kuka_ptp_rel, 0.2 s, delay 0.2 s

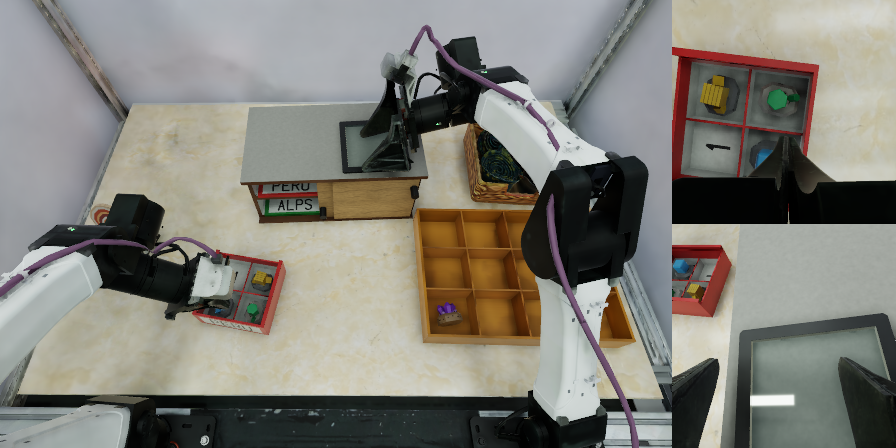R joints 13 130 118 -47 -72 -49, 461 -46 184, -5 97 -26, 99 0 -16, 87. L joints -3 74 45 -58 46 88, 198 195 94, -1 -72 -69, -100 5 -4, 0. Camera -5 -5 709, 50 2 -87, 0 -100 -2

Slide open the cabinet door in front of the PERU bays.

R: PTP_REL {A1 0.12, A2 0.69, A3 1.86, A4 2.51, A5 1.50, A6 4.10}
L: PTP_REL {A1 -4.00, A2 -2.28, A3 -3.31, A4 11.28, A5 -5.06, A6 -14.26}
